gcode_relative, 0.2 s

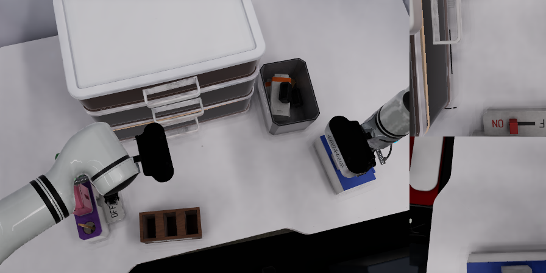R 303 -300 117, 0 4 -100, 99 13 0, 58. L 353 184 115, 16 19 -97, -98 -6 -17, 61. Camera 159 27 978, 27 -6 -96, -21 -98 0

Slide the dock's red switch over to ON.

T2 G91 G1 X1.6 Y-0.4 Z1.2 A0.0 B0.0 C0.0 S62.6
